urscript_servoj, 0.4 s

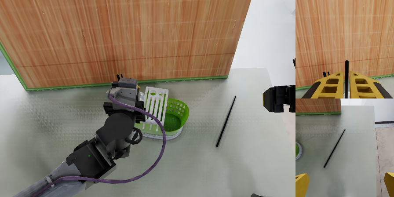R joints -13 77 99 -83 -5 -11, 275 -358 315, 49 -2 -87, -1 -100 1, 93. L joints -53 77 56 12 -42 -7, 333 55 315, 98 -17 -11, -17 -98 2, 3. Camera 32 22 849, 44 -2 -90, -5 -100 -1
servoj([-0.2257, 1.3404, 1.7238, -1.4515, -0.0903, -0.1897]) # right
rq_move(0) # right
servoj([-0.9234, 1.3457, 0.9803, 0.2074, -0.7397, -0.1235]) # left
rq_move(246) # left

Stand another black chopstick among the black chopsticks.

servoj([-0.9273, 1.3806, 0.8174, 0.4589, -0.7438, -0.1223]) # left
rq_move(255) # left
